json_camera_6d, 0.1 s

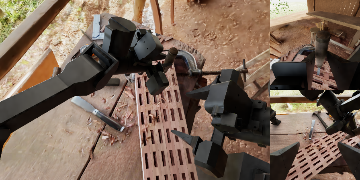R 104 49 339, -68 -4 73, 44 -82 37, 86. L 92 -87 481, 85 -13 51, 35 86 -36, 22. Camera 610, 0 -41 -91
{"right": {"position": [0.104, 0.049, 0.339], "rotation": [-0.580, -0.578, -0.574, 0.441, -0.815, 0.375], "gripper": 0.086}, "left": {"position": [0.092, -0.087, 0.481], "rotation": [0.389, -0.486, -0.782, 0.349, 0.864, -0.363], "gripper": 0.022}}

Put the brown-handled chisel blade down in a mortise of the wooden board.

{"right": {"position": [0.104, 0.049, 0.338], "rotation": [-0.580, -0.577, -0.575, 0.441, -0.816, 0.374], "gripper": 0.086}, "left": {"position": [0.098, -0.086, 0.485], "rotation": [0.423, -0.477, -0.771, 0.338, 0.872, -0.354], "gripper": 0.000}}
